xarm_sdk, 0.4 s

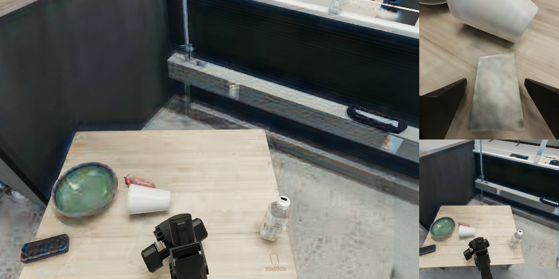R 409 119 24, 59 34 -73, 50 -87 0, 86. Camera 99 37 841, 65 -6 -76, -7 -100 3
arm.set_servo_cartesian([409.0, 118.5, 23.7, 179.8, -42.9, 29.9])
arm.set_gripper_position(850)

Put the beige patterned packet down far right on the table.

arm.set_servo_cartesian([410.1, 119.4, 19.5, 179.8, -42.9, 29.9])
arm.set_gripper_position(404)
